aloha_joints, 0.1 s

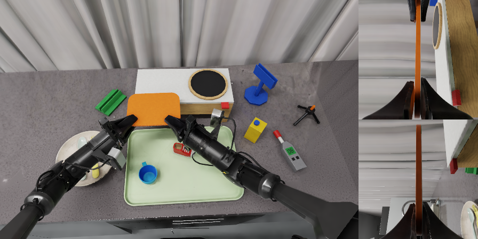R joints 40 86 -44 -16 -39 103, 330 20 193, 66 76 1, 0 1 -100, 5. L joints -2 72 -33 55 -53 47, 333 129 193, 72 -70 0, 0 0 -100, 5. Camera 4 -2 722, 53 0 -85, -2 -100 -1
[-0.035, 1.265, -0.567, 0.966, -0.923, 0.825, 0.05, 0.700, 1.493, -0.776, -0.288, -0.685, 1.799, 0.05]

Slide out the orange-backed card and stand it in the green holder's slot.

[-0.032, 1.272, -0.566, 0.972, -0.947, 0.822, 0.00, 0.701, 1.494, -0.779, -0.289, -0.678, 1.805, 0.22]
